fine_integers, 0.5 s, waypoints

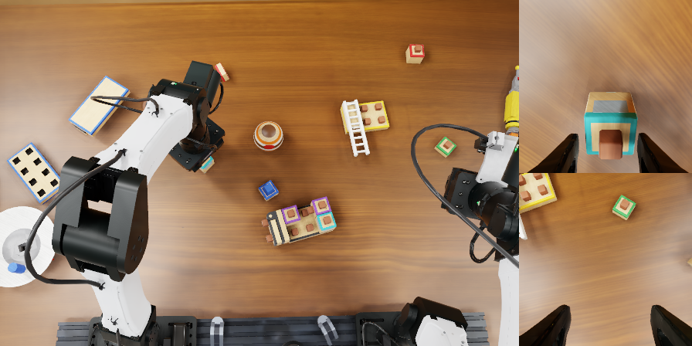R 233 -318 195, 49 -11 -87, -24 -97 -1, 53. L 347 146 47, -1 0 -100, 74 -68 0, 38. Camera 33 30 903, 31 0 -95, -2 -100 0
23327,-31828,19519,29595,-3633,7925,5281,34689,14630,4665,28742,12650,-120,3802

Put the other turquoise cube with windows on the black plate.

23364,-31758,19571,29602,-3640,7879,5354,34756,14631,4702,28607,12718,-13,284
